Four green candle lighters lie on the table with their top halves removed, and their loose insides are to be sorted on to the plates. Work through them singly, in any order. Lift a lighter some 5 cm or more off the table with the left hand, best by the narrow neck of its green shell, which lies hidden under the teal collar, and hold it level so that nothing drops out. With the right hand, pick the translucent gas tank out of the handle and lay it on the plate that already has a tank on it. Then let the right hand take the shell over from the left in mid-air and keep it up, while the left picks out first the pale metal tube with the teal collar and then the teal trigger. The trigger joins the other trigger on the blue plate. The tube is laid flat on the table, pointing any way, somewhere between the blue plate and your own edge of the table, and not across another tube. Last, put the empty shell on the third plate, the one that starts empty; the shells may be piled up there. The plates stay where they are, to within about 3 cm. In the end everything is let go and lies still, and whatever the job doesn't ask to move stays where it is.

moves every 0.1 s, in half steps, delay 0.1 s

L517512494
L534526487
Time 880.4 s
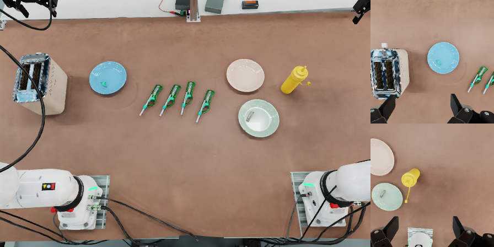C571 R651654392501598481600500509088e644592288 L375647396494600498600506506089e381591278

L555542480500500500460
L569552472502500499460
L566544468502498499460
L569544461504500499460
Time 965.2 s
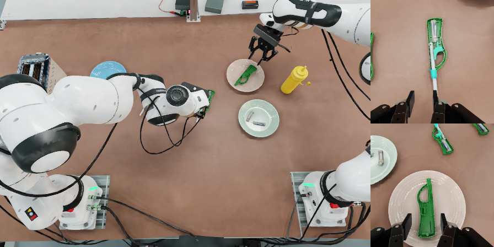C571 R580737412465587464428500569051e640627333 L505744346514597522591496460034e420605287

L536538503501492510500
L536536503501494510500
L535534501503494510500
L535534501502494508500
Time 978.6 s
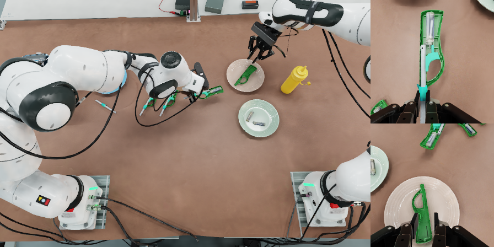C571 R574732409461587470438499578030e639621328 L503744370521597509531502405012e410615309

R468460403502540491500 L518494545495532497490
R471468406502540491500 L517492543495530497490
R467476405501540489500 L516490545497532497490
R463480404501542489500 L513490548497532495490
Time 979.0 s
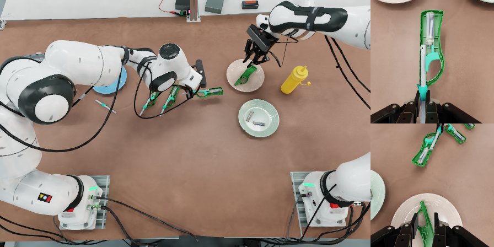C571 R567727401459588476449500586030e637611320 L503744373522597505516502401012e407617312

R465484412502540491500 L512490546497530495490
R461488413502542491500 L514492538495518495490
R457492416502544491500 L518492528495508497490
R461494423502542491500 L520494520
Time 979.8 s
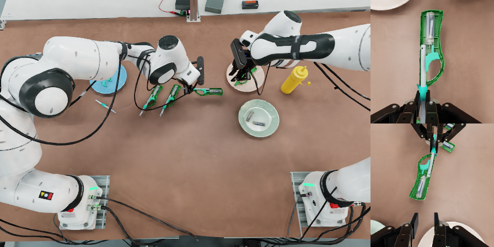C571 R548726382460591491481501598030e630601306 L503743378523597501501501400012e405620316

R492502471501524496500 L512496513
R501502479501520496500 L508500506
R507502486501518496500
R505504488503518495500
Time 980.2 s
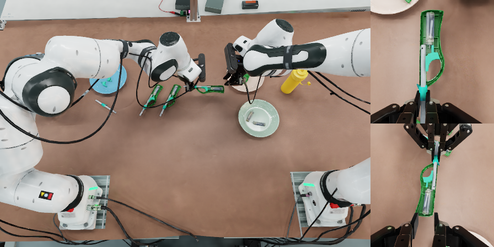C571 R542728379460592495491501600030e627601305 L504742380524597500501500400012e405622317

R503506489503518495500 L497498497
R503508489503516495500 L497496497
R504510491502514493500 L498496499
R506512492502514493500 L496496499
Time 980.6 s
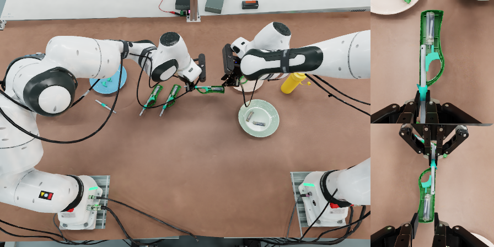C571 R539728378460592497497501600030e626601304 L505743380524597500501499400012e406622318

R507512494502512493500 L496496499
R511510495503510495500 L496496499
R516510498503508495500 L496496499
R518510499503506495500 L496496499
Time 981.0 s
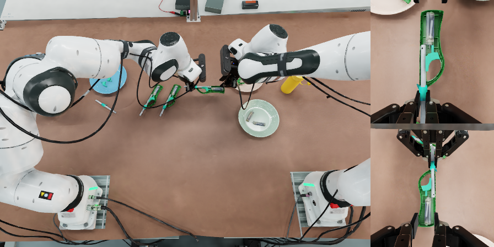C571 R537728377461592499500501600030e625601304 L505743380524597500501499400012e406622318

R520508499501506496500 L496496499
R520508499501506496500 L496496499
R516506498501506498500 L496498499
R512502497 L495498497
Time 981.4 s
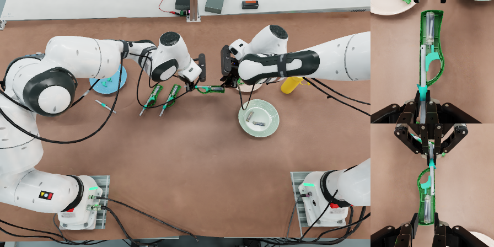C571 R539729377462592500501501600030e625601304 L505742380524597500501500400012e406622318

R507498496 L495500497
R503496497 L495502497
R503492497 L495502497
R504492499 L496502499
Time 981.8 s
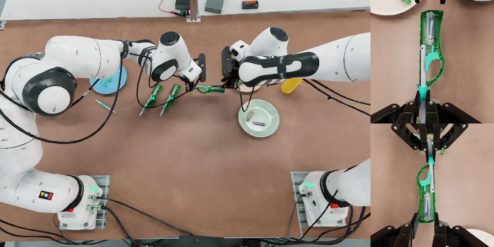C571 R540730377462593501503501600030e625601304 L505742380524597500501500400012e405622317

R504494499
R503496497
hold
hold
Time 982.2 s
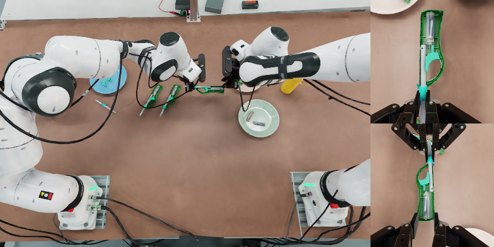C571 R540729377462593501503500600030e625600303 L504742379524597500501500400012e405621317

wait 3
R486516502
R476528502
R471536501499500498500
R469544506
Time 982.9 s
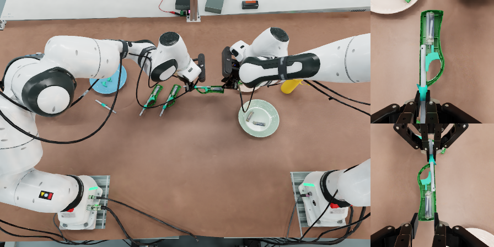C571 R540730376463593501503500600030e624600303 L504742380524597500501500400012e405621317

R468544511
R469540514
R472536520
R474530521
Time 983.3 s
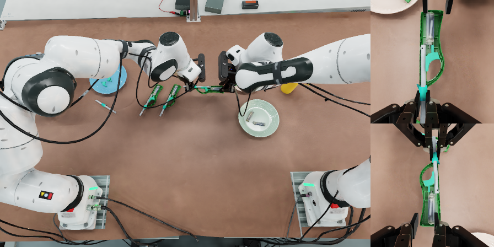C571 R537734375464593501503500600030e622602305 L504742380524597500501500400012e405621317

R476528521
R476528519
R477530516
R477526516
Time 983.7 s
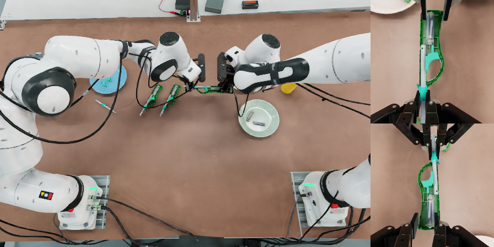C571 R537737375464593501503500600030e622604307 L504742380524597500501500400012e405621317

R479522516
R482516517
R482514517
R482512517
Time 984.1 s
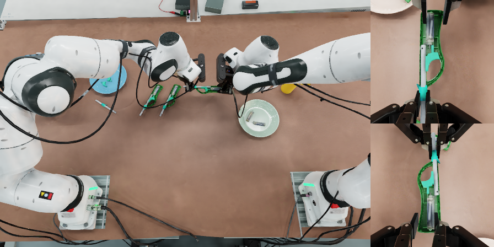C571 R536738375464593501503500600030e621605308 L504742380524597500501500400012e405621317

R484512517
R485512514
R488510511
R493506506
